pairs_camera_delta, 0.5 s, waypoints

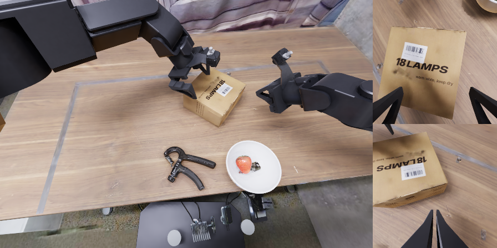R 217 -91 486, -40 -16 90, 82 -51 28, 4. L 41 -121 500, 52 50 70, -45 85 -27, 91. Base. Camera 501, 0 -49 -87

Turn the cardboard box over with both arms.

R: position x=-7 y=+10 z=+0 rotation rx=-0.3 ry=+0.1 rz=+0.2 grip=-1 | L: position x=-37 y=-64 z=+37 rotation rx=+2.4 ry=+7.9 rz=+5.3 grip=+1 | base forward=+0 left=+0 turn_left=+0.0
